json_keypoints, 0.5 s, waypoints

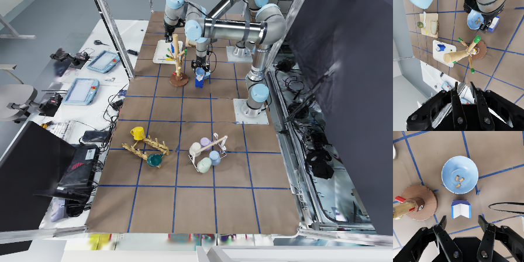R 409 96 136, 0 0 -100, -96 26 0, 83. L 637 121 429, 30 -44 -85, -18 85 -50, 34. Camera 447 1137 1015, -2 -49 -87, -100 -1 3
{"right": {"points": [408.5, 96.4, 255.7, 458.6, 82.5, 135.9, 358.8, 109.9, 135.6]}, "left": {"points": [601.5, 173.8, 530.3, 632.1, 143.8, 414.9, 641.8, 97.8, 442.4]}}

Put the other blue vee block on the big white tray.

{"right": {"points": [411.7, 96.0, 194.7, 461.7, 83.3, 74.6, 361.2, 109.1, 74.8]}, "left": {"points": [601.5, 173.8, 530.2, 632.1, 143.7, 414.9, 641.8, 97.8, 442.2]}}
